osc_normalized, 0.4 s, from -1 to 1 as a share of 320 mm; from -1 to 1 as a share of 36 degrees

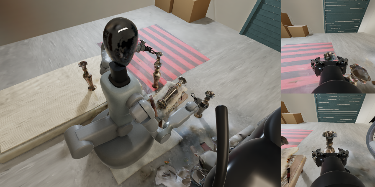R 720 -225 322, 85 12 -51, 14 -99 0, 97. L 714 570 439, 86 -3 -50, -3 -100 0, 96. Camera -247 -588 1479, 35 53 -78, 84 -55 0

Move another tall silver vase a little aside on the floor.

[0.101, 0.007, -0.019, -0.007, 0.001, 0.000, -1.00, 0.000, 0.000, 0.000, 0.000, 0.000, 0.000, -0.99]
